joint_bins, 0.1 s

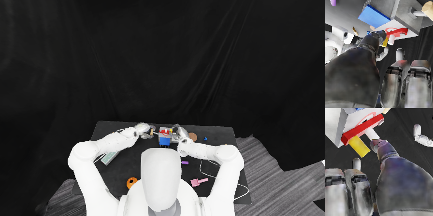R joints 94 -31 -37 84 -30 -55 -5, 587 -73 126, 52 70 -50, -80 60 0, 35, tips -35 -72 202, -34 -117 201, -19 -75 100, -1 -79 94, 18 -86 82. L joints 105 -38 -39 85 -67 -22 4, 545 67 153, 13 -52 -84, 96 -14 24, 35, tips -45 73 198, -45 118 198, -27 76 99, -7 78 93, 13 87 85. Camera -89 -5 1209, 64 0 -77, 1 -100 0

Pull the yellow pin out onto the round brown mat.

126 129 129 125 128 128 129 91 128 128 128 128 128 128 128 128 128 128 128 128 128 128 128 128 128 128 128 128 128 128 88 128 128 128 128 128 128 128 128 128 128 128 128 128 128 128
